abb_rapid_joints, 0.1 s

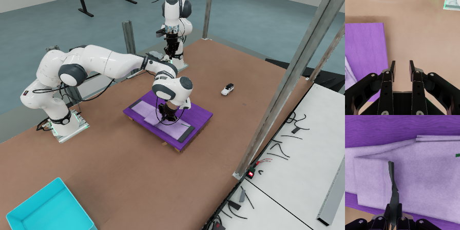R joints 32 42 6 -72 6 94 -61, 492 -107 163, -39 -4 -92, 91 9 -39, 12. L joints -31 -38 -18 -148 -12 111 134, 220 243 313, 0 0 -100, -7 100 0, 30. Camera 1064 -630 1018, -47 49 -73, 72 69 0
T_ROB_R: MoveAbsJ [31.6,42.0,5.8,-71.7,6.3,93.7,-61.2], vmax, fine, tool0;
T_ROB_R: g_MoveTo 11.7;
T_ROB_L: MoveAbsJ [-30.9,-38.0,-17.6,-148.0,-11.9,111.4,134.2], vmax, fine, tool0;
T_ROB_L: g_MoveTo 29.6;

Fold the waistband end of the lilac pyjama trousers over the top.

T_ROB_R: MoveAbsJ [31.6,41.3,5.9,-72.5,6.5,93.9,-61.0], vmax, fine, tool0;
T_ROB_R: g_MoveTo 0.3;
T_ROB_L: g_MoveTo 30.1;
